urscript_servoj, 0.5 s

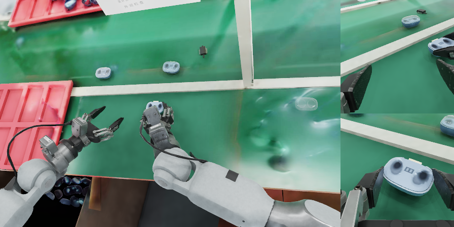R joints -28 70 -39 102 57 -24 47, 539 135 25, 79 39 -47, 45 -90 0, 63. L joints 85 -27 -29 -113 -53 6 9, 498 261 68, 81 -45 -37, -49 -87 0, 80. Camera 145 -196 846, 39 29 -87, 12 -96 -27
servoj([-0.4909, 1.2242, -0.6736, 1.7794, 1.0027, -0.4231, 0.8215]) # right
rq_move(96) # right
servoj([1.4854, -0.4741, -0.5090, -1.9681, -0.9221, 0.1120, 0.1595]) # left
rq_move(52) # left

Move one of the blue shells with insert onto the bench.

servoj([-0.4712, 1.2184, -0.7051, 1.7611, 1.0144, -0.4008, 0.8156]) # right
rq_move(54) # right
rq_move(55) # left
